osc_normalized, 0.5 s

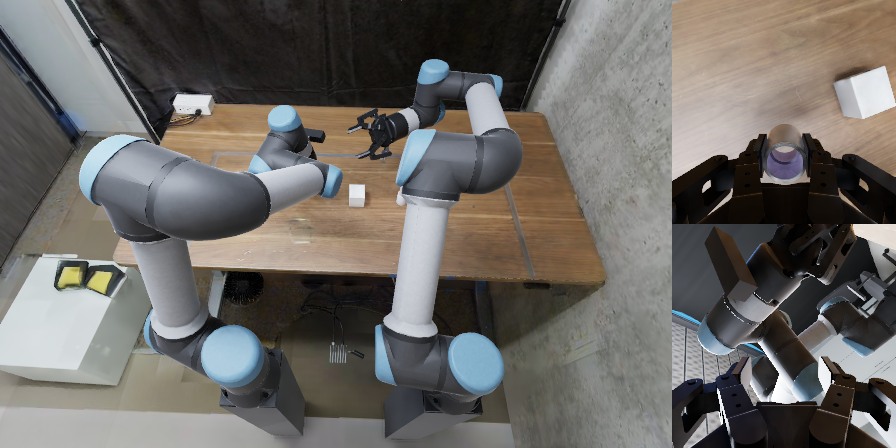R 555 -3 275, -58 81 9, -61 -36 -70, 60. L 557 121 107, 12 -21 -97, -33 -93 16, 31. Camera -195 29 1016, 55 2 -84, 3 -100 0

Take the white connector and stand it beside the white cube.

[0.000, 0.000, 0.000, 0.000, 0.000, 0.000, -0.40, 0.021, 0.044, -0.173, 0.174, 0.097, -0.014, 1.00]
